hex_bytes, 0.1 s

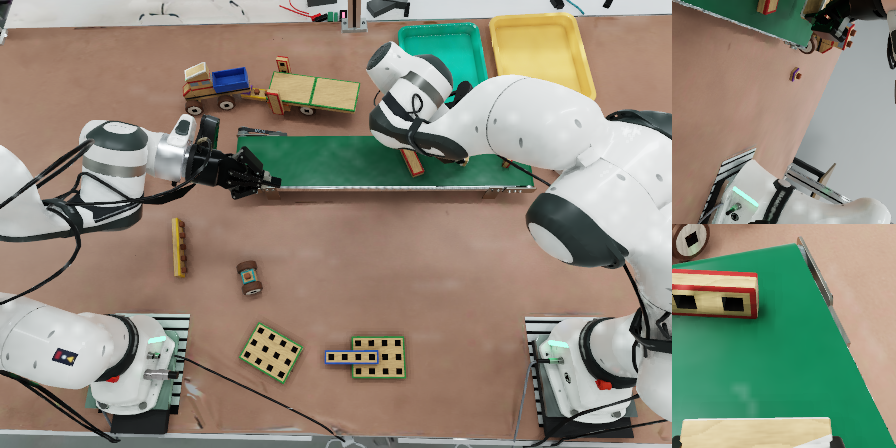R 284 911 492, 65 72 -23, -31 -1 -95, 63. L -157 753 341, 94 32 -12, 34 -85 40, 0. Camera 1024, -4 95 31, 100 4 0

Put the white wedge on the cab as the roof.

9047CF8308096E9756BE4800800800800800800FFF
